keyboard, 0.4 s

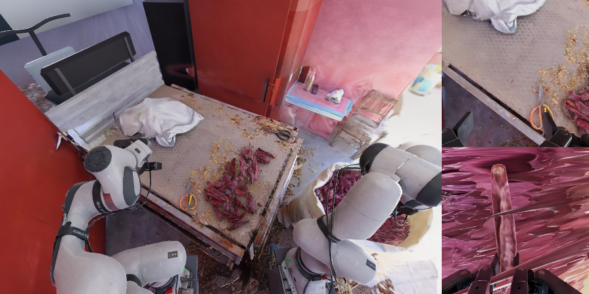R 887 1033 355, 0 100 0, 98 0 20, 21. L -325 691 446, -4 87 49, 100 0 7, 89. Camera 1093, -1 78 63, 100 1 0

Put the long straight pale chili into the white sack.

R> f4 z10
